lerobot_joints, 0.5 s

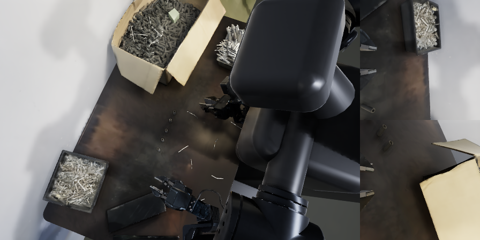R joints 31 -36 57 -116 -36 -24 -63, 175 -116 68, 76 -9 -64, -33 -91 -27, 27. L joints 3 74 -81 -124 39 -29 59, 230 239 122, 87 -8 -49, -9 -100 0, 26. Camera 162 197 953, 9 -23 -97, -93 -36 0
{"right_j1.pos": 30.7, "right_j2.pos": -35.9, "right_j3.pos": 57.4, "right_j4.pos": -115.6, "right_j5.pos": -36.2, "right_j6.pos": -23.5, "right_j7.pos": -63.5, "right_grip.pos": 25, "left_j1.pos": 3.3, "left_j2.pos": 74.3, "left_j3.pos": -81.1, "left_j4.pos": -124.1, "left_j5.pos": 38.9, "left_j6.pos": -28.5, "left_j7.pos": 59.1, "left_grip.pos": 24}

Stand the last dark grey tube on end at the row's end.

{"right_j1.pos": 35.8, "right_j2.pos": -39.1, "right_j3.pos": 54.1, "right_j4.pos": -123.7, "right_j5.pos": -55.2, "right_j6.pos": -28.8, "right_j7.pos": -62.8, "right_grip.pos": 26, "left_j1.pos": 3.3, "left_j2.pos": 74.3, "left_j3.pos": -81.1, "left_j4.pos": -124.1, "left_j5.pos": 38.9, "left_j6.pos": -28.5, "left_j7.pos": 59.1, "left_grip.pos": 25}
